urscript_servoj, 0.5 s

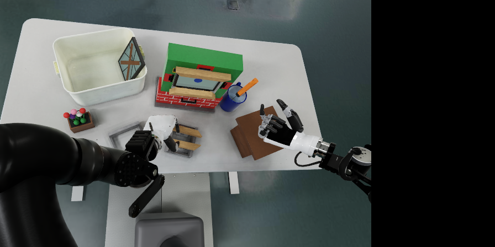R joints 57 -63 9 99 87 -8 -15, 448 -184 224, 95 26 19, 9 35 -93, 47, tips -66 115 177, -73 180 192, -67 123 143, -86 121 132, -107 126 124. L joints -99 18 42 -106 20 41 15, 372 59 85, -10 -70 -71, 99 0 -15, 31, tips 31 112 191, 33 179 200, 40 128 150, 61 130 141, 82 136 135. Camera 195 170 748, 31 -19 -93, 0 -98 20
servoj([0.9864, -1.0933, 0.1555, 1.7340, 1.5237, -0.1395, -0.2701]) # right
rq_move(121) # right
set_thumb([-0.066, 0.115, 0.177]) # right
set_index([-0.073, 0.180, 0.192]) # right
set_middle([-0.067, 0.123, 0.143]) # right
set_ring([-0.086, 0.121, 0.132]) # right
set_little([-0.107, 0.126, 0.124]) # right
servoj([-1.7316, 0.3160, 0.7378, -1.8564, 0.3470, 0.7213, 0.2629]) # left
rq_move(170) # left
set_thumb([0.031, 0.112, 0.191]) # left
set_index([0.033, 0.179, 0.200]) # left
set_middle([0.040, 0.128, 0.150]) # left
set_ring([0.061, 0.130, 0.141]) # left
set_little([0.082, 0.136, 0.135]) # left

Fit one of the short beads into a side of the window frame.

rq_move(108) # right
set_thumb([-0.066, 0.116, 0.177]) # right
set_index([-0.073, 0.179, 0.192]) # right
servoj([-1.6593, 0.2937, 0.6744, -1.9030, 0.7403, 0.7720, 0.5660]) # left
rq_move(153) # left
set_thumb([0.031, 0.113, 0.191]) # left
